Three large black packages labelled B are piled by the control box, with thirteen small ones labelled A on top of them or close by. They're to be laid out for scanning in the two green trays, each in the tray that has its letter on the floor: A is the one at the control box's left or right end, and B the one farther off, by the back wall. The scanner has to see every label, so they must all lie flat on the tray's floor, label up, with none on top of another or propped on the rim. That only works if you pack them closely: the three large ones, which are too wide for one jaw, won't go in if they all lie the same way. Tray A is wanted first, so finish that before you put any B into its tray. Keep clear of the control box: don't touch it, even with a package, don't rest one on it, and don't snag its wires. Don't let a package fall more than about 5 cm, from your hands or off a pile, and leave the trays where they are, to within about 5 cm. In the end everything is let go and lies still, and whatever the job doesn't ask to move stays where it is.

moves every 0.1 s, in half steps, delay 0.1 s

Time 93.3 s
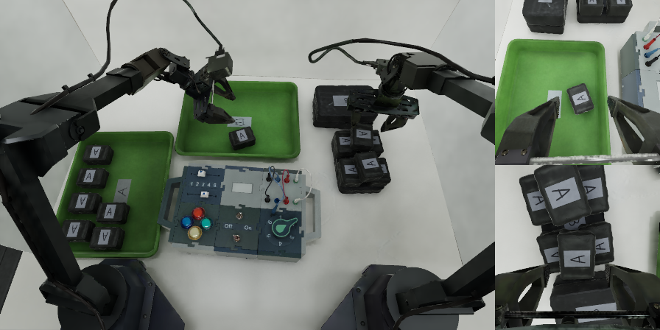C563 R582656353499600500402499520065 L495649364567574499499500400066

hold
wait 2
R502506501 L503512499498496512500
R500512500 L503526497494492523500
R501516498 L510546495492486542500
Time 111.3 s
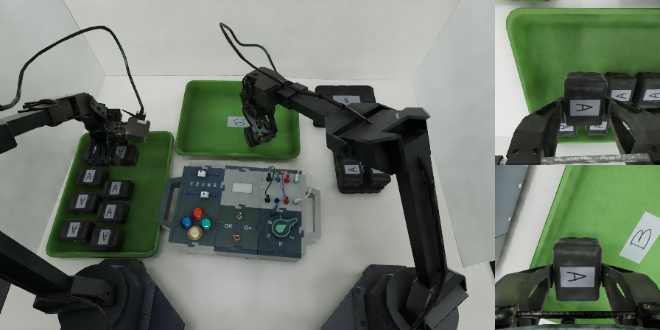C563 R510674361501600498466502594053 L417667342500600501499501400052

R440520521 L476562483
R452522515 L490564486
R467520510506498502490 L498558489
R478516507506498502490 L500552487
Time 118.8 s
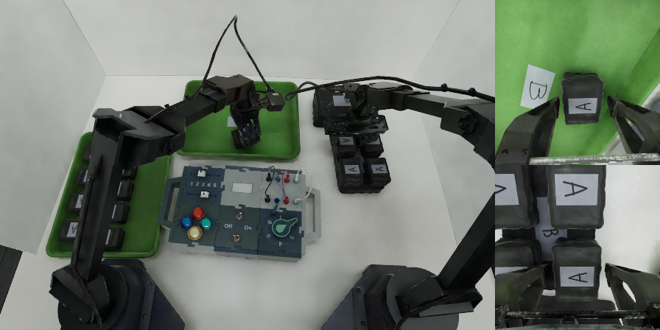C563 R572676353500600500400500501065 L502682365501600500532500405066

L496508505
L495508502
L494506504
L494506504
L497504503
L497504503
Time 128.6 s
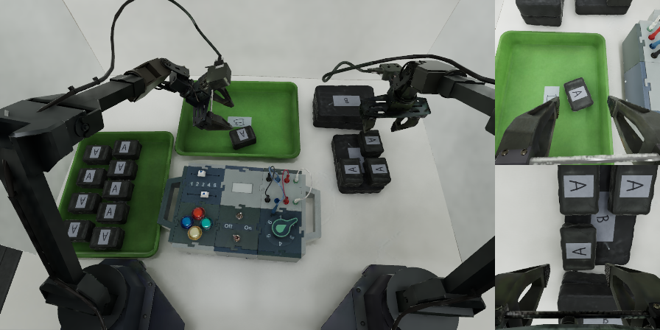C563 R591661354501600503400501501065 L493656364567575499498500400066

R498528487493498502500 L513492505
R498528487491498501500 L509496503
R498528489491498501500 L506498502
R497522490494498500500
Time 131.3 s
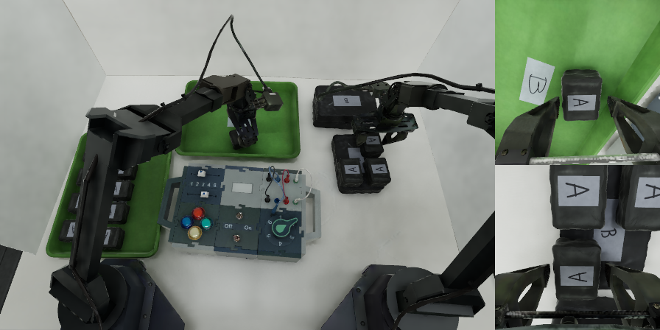C563 R590675352500600499400500499066 L500681364501600499533499406066

R501504503 L499510508
L497500508
R501498504 L495496509
R501498503 L497496508
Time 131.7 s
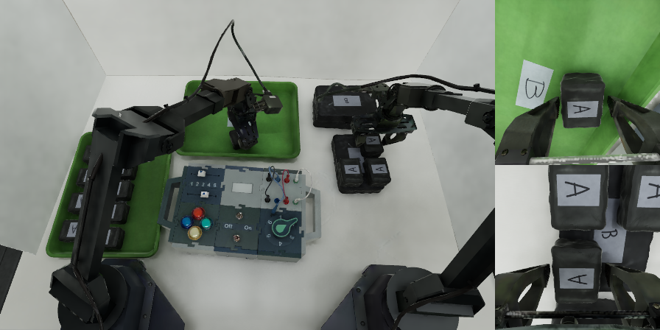C563 R590676352500600499400500499066 L500684364501600499533499406066

R501498503 L497496508
R501498503 L497494508
L498496506
L499496504
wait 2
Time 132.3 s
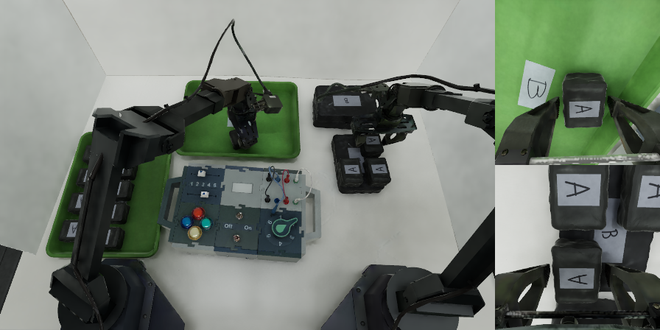C563 R590676352500600499400500499066 L499684364500600500532500405066

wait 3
R501498503502502501469 L500498500500500500469
R499498502502500501469 L500498500500500500469
R499498502500500500482 L500498500500500500482
R500498500500500500483 L500498500500500500484
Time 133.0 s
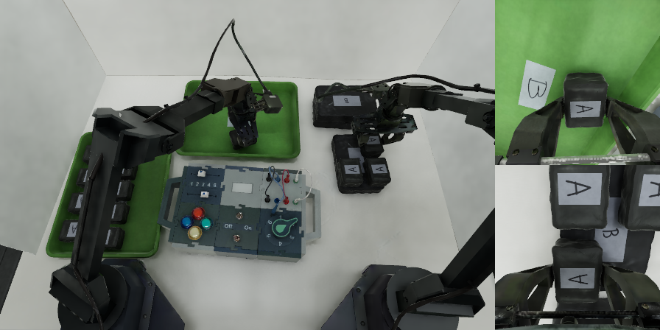C563 R591676353500600500400500499053 L499683365500600500532500405052

R500498500500500500483 L500498500500500500484
L500498500500500500484
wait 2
R500484500 L500480500
R500470500 L499464502
R485452505502502501490 L481432493
R471442511502504501490 L462406489
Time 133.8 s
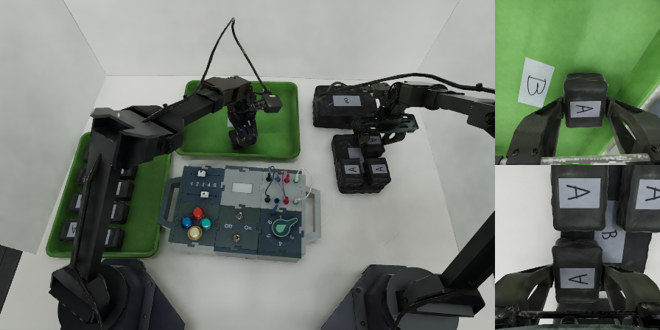C563 R591674352500600498400500500053 L499681364500600499532499405052

R433452517504516499490 L421400472503504499490
R400464520504522499490 L387410460500508500490
R369482522504532499490 L371420444500512500490
R359490522503542499490 L370426435500512500490
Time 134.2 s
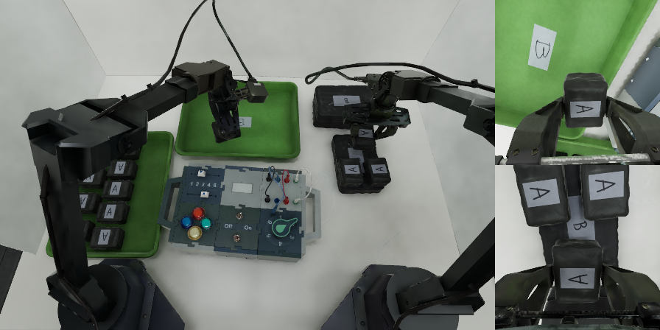C563 R577667354500600499402500518053 L483662358500600501528501404052

R355502521502552501490 L376438418500514500490
R354512519500556500490 L383448406497516501490
R355516519500560500490 L390460391497518501490
R356516517501560498490 L393470382497520501490
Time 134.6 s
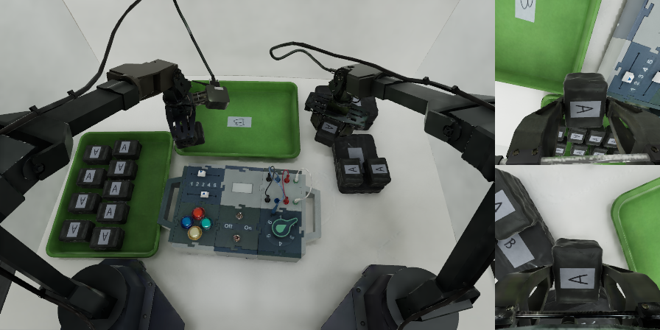C563 R556667358500600500413500550053 L464651346501600502519502402052

R361514515501556498490 L401482370497520501490
R366514514500552500490 L408492364496518501490
R375512513500548500490 L420502360496516501490
R381510513500544500490 L424510359493514502490
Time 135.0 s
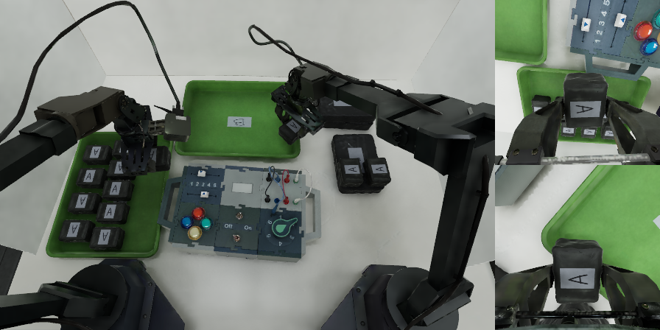C563 R531669362500600500443500582053 L445645321501600504506504400052

R390510512501536498490 L436530367493512502490
R393512509501530498490 L443550374491508501490
R404514507501522498490 L457580400491504501490
R413516507501518498490 L466600420491502501490
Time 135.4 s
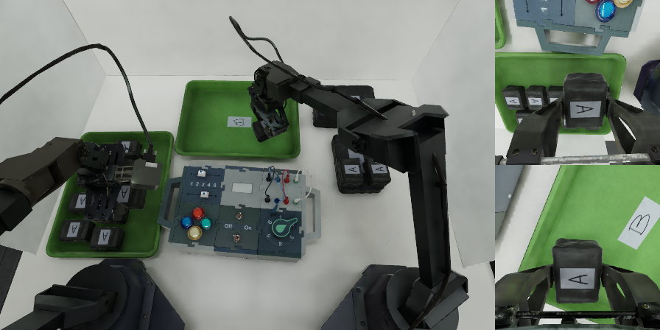C563 R516671364500600500462500592053 L436648303500600505500505400052

R426520506501510498490 L482608447491502501490
R433526504500504500490 L489608464489500500490
R449532501 L495604473489500500490
R460536499 L496598475489500500490
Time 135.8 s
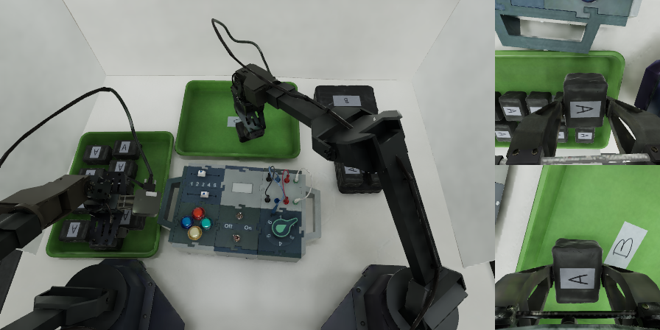C563 R505675365500600499469501595053 L433664298500600505499505400052

R473534497 L498586476489500500490
R480532495 L498578476489500500490
R484522497 L499566474489500500490
R487516495 L497558473489500500490
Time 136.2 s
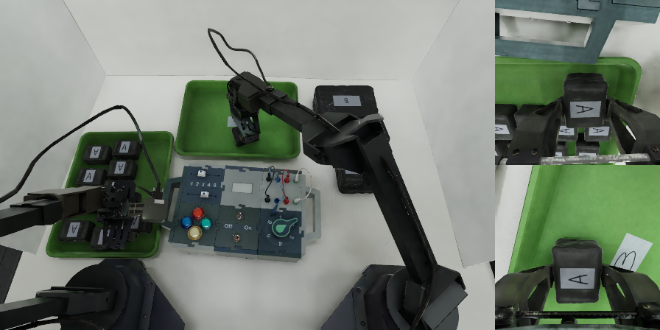C563 R502682366500600499470501595053 L433676298500600506499506400052

R486506497 L497546471489500500490
R487504495 L498540470487500500490
R487500495 L496528469487500500490
R487498495 L498520470489500500490
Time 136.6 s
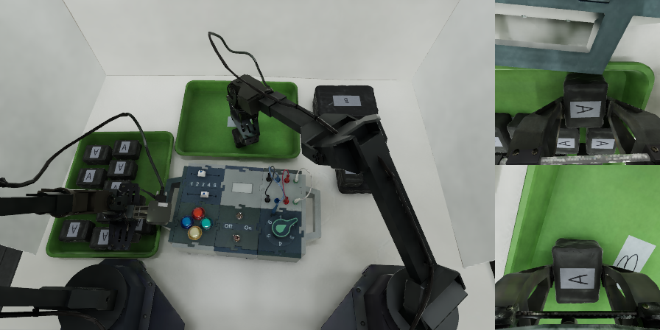C563 R502683366500600499470501595053 L433681299500600506499506400052

R487498495 L498516470489500500490
R487498495 L498516470489500500490
R489498496 L499516468487500500490
R494498498 L499516468489500500490
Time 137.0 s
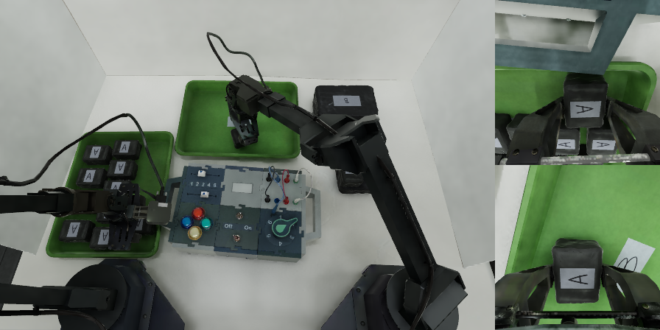C563 R501683365500600499469501595053 L433682299501600506499506400052

L498512476492500499490
L499506485
L498504493
L499502496
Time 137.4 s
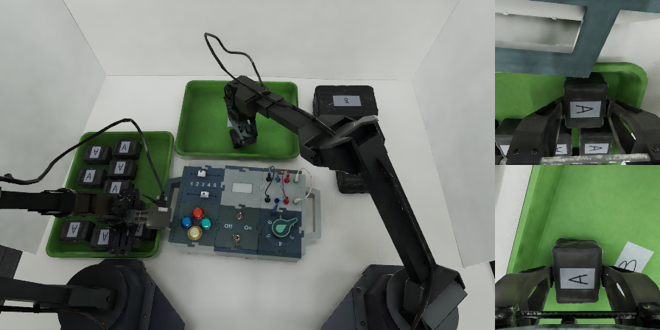C563 R501683365500600500468501595053 L433683295501600502499502400052

hold
hold
hold
hold
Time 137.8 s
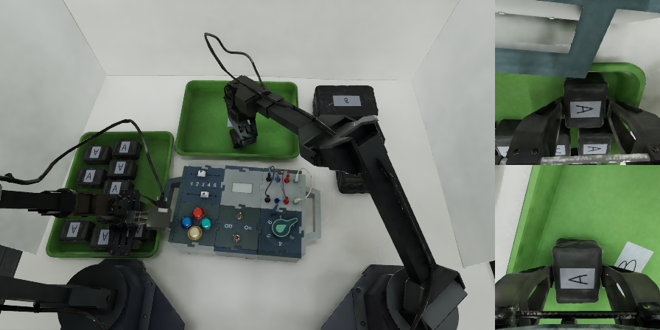C563 R501683365500600500468500595053 L433684295501600501499501400052

R500500500500500500514 L500500500500500500514
R500500500501502498505 L500500500500500500506
hold
hold
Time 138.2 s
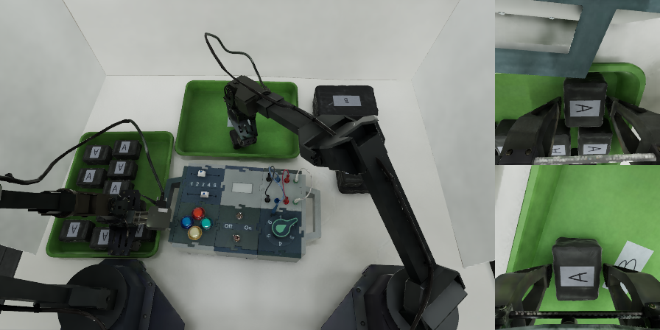C563 R501683365501600500469500595059 L433684295501600501499501400059

hold
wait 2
R501480498 L499478502
R501460498 L501458503
R520436492501496503500 L511422523
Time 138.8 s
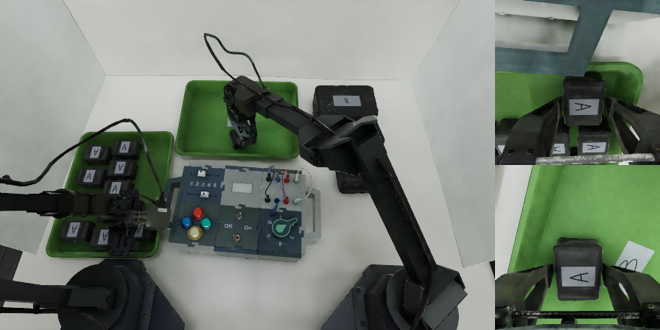C563 R501683364502600499469502595057 L432681294501600500499500400058

R537416485503490503500 L520398545501500496500
R578420470503472503509 L539390583502500488509
R614438459501458503509 L553396610503500480509
R642456452499444502505 L568418632504502472505
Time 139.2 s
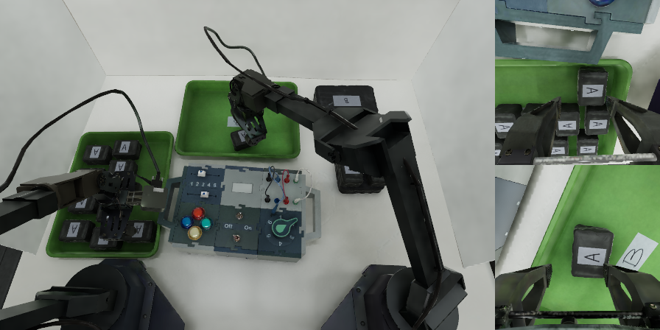C563 R507673359501600499456501590063 L436666302505600499500499400063

R651464449499434502500 L577436642502500465500
R650472442499426502500 L587458645502500458500
R647474437499420502500 L593472647501500454500
R648478435500422500500 L602480644502498452500
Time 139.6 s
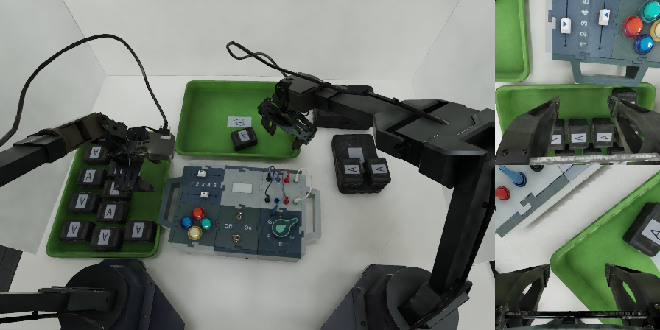C563 R532667350501600499421501561065 L449657325526597499498499400066

R646480435500424500500 L606482639502498452500
R646482435500432500500 L618482630503498455500
R646484435499440502500 L627480621505500455500
R624490444499462502500 L631480597505502461500
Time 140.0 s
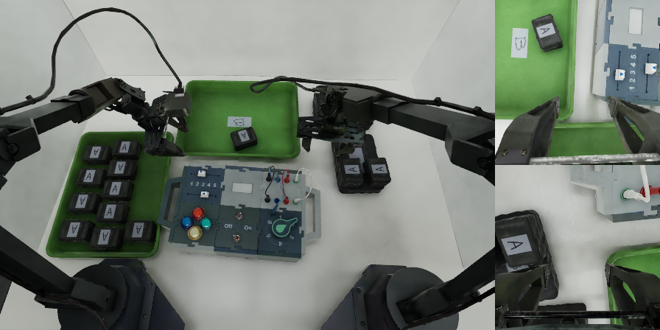C563 R558662338500600500401500511065 L469657350554584498500498400066

R605498450497478501500 L628480581505502468500
R566516464498492499500 L614480561506502477500
R538530477 L601476550506502483500
R517526487 L577474540506500489500
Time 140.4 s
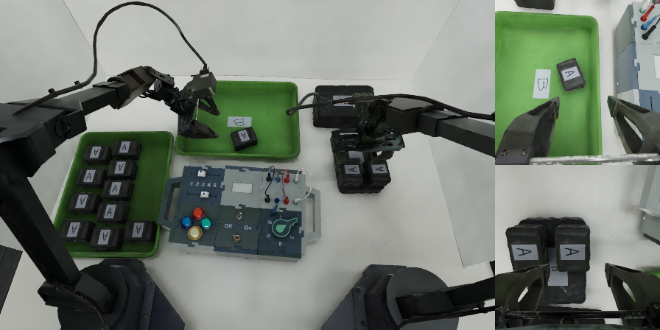C563 R571662332500600501400500501065 L486658360565576498499498400066

R510518491 L561476532504500495500
R510516489 L539474522506500496500
R510514489 L524474515506502496500
R510514489 L515474512505500498500
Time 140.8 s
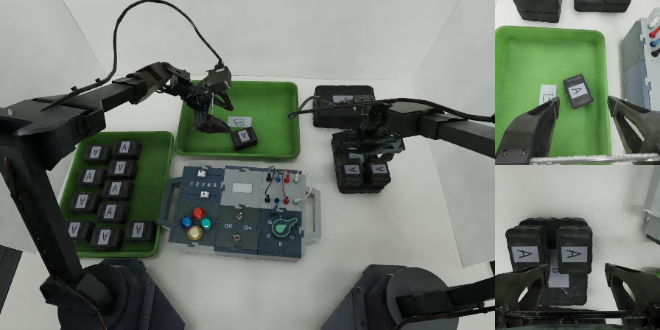C563 R571663332500600502400500501065 L493658363566575497499497400066

R510514491 L513472511505500498500
R507512492 L512472513507500498500
R504508495 L511472510507502498500
R501504496 L510476508505502498500
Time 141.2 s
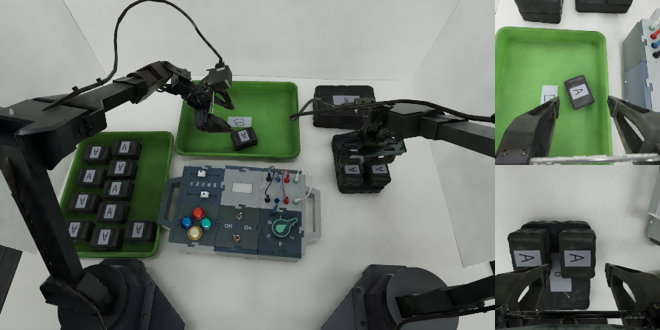C563 R573664331501600501400501501065 L494657364566575498499498400066

L509480505
L505484504
L504488501
L502490501
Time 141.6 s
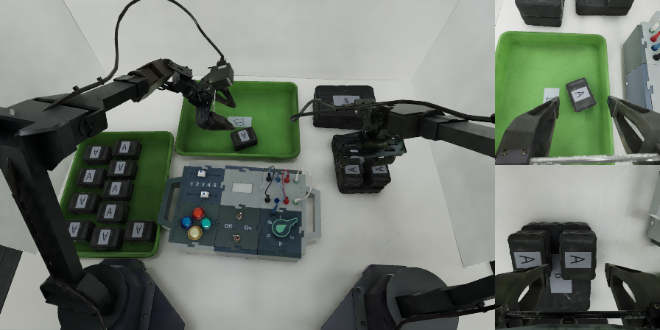C563 R573665331501600500400501501065 L495656364567574498499499400066

L502492501
L500496500
hold
hold
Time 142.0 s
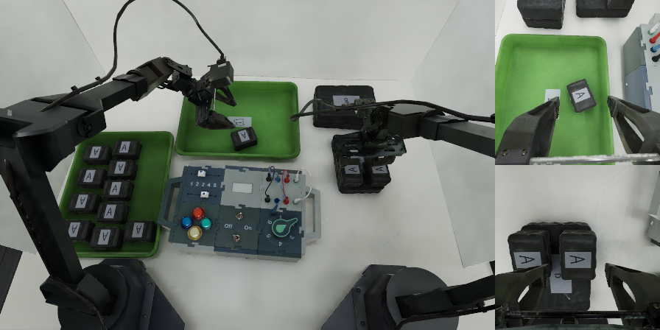C563 R573665331501600500400501501065 L495655364567574499499500400066

hold
R500506500 L501510498498496512500
R500512500 L504518495494492523500
R499516497 L512532496491484544500
R501516498 L518542496491480556500
R499518497 L520548497493480561500
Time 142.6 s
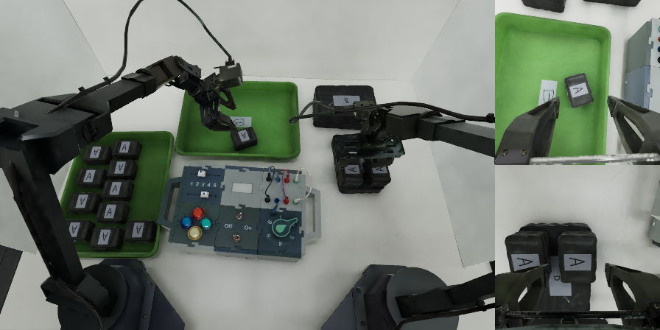C563 R573667330500600500400500501065 L496658364553585500509494401066

R501518498 L518558496493480563500
R501520498 L510564497493480561500
R501520498 L502560501496482560500
R501522498 L497560501498486548500
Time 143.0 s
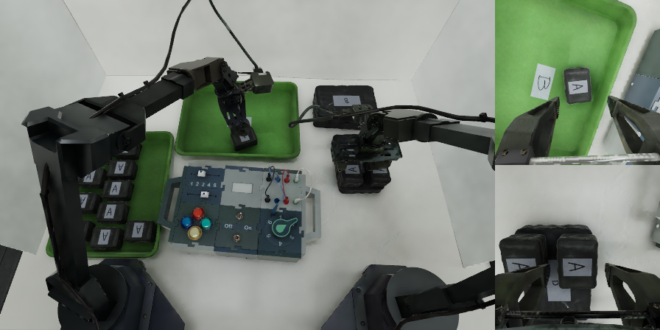C563 R572670330500600500400500501065 L500665363516599501528496404066

R503522499 L495560502499490538500
R502518501 L493566502498494523500
R502514501 L493572502498498512500
R502512501 L493568502
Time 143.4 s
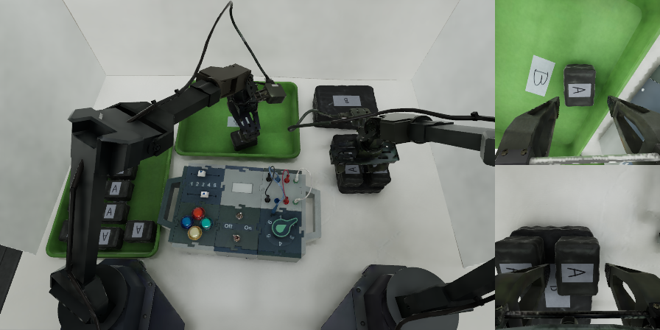C563 R572673330500600500400500501065 L501672363502600501533500406066

R502512501 L495562502
R502510501 L495550502
R500508500 L494542504
R500506500 L494532504
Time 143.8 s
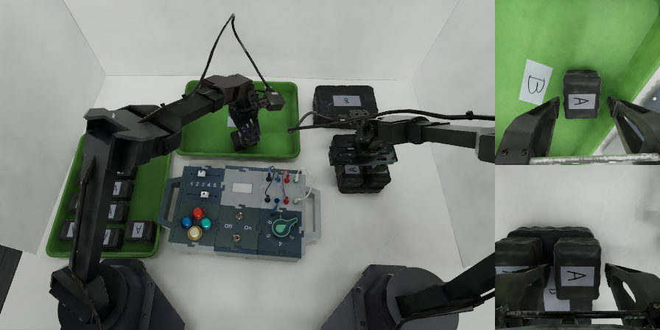C563 R572675330500600500400500501065 L501679363501600501533500406066

L495524502
L495518502
L495518502
L493518502
L494518500
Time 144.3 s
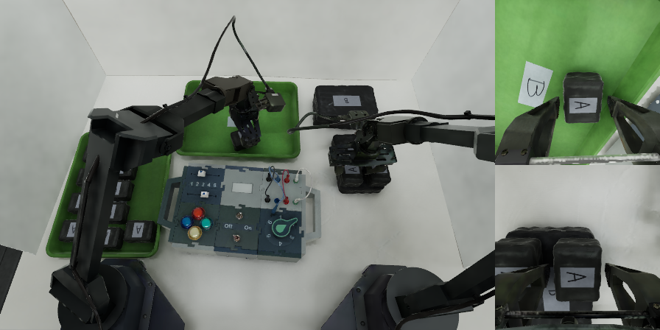C563 R573676331500600500400500501065 L501681363501600501533500406066

L494514500
L496508501
L496506501
hold
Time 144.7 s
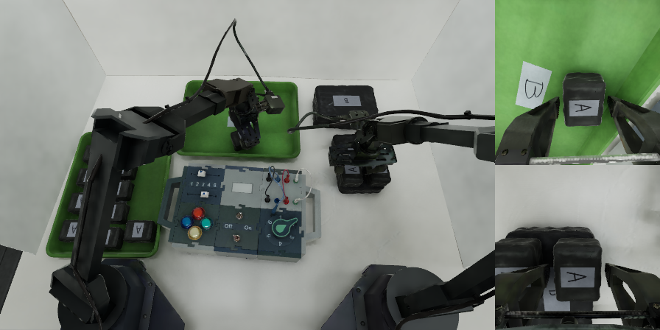C563 R573676331501600500400501501066 L501683363500600500533500406066

hold
hold
hold
R500500500499498502469 L499500502500500500469
R502500501499498502469 L498500499500500500469
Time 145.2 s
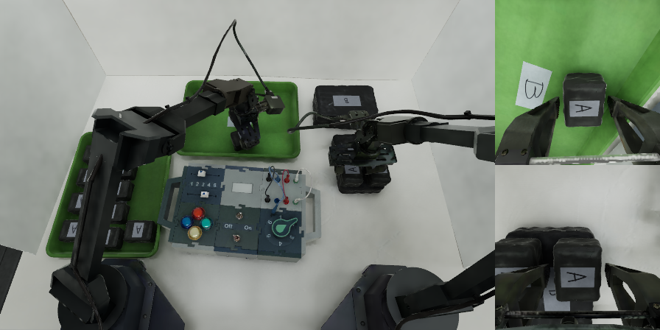C563 R573676331500600500400500501059 L501683363500600500533500406060

R502500501500500500482 L498500499500500500481
R499500502500500500483 L500500500500500500484
R500500500500500500483 L500500500500500500484
R499500502500500500483 L498500499500500500484
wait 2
R499484502 L500482500
R499468502 L501466498
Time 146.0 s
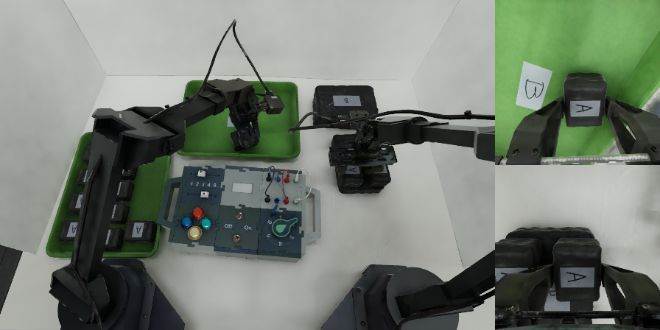C563 R573676330500600500400500501053 L501683363500600501533500406052

R487444512502502501490 L479434493
R473426522504504499490 L462402489503502499490
R442420537506516500490 L420392480503508497490
R416422545506524500490 L390398468503512497490
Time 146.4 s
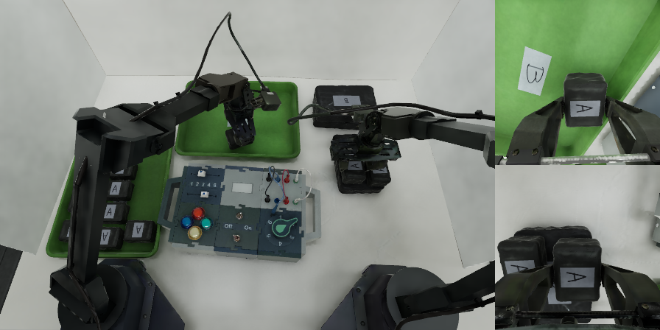C563 R571669331501600498400501505053 L496675361499600499532499405052

R394432554506536500490 L371410457503514499490
R384440559506546500490 L369418445503516499490
R377460561504556501490 L375422435503520499490
R374472562504562501490 L380426426503522499490
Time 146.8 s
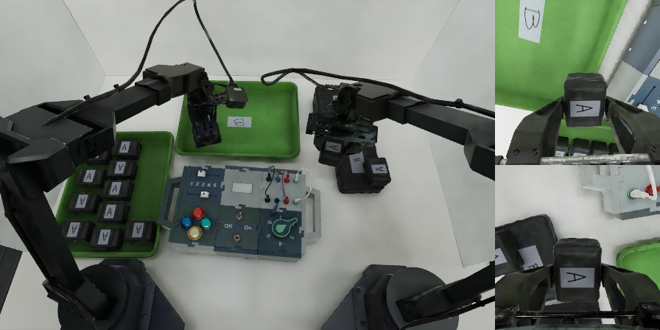C563 R552658341501600499407501537053 L470659352500600500521500402052

R373494559504564499490 L387434416503520499490
R374508557504564499490 L394442414501518498490
R382520554504560499490 L403466402500518500490
R388526552504556501490 L406486395500518500490
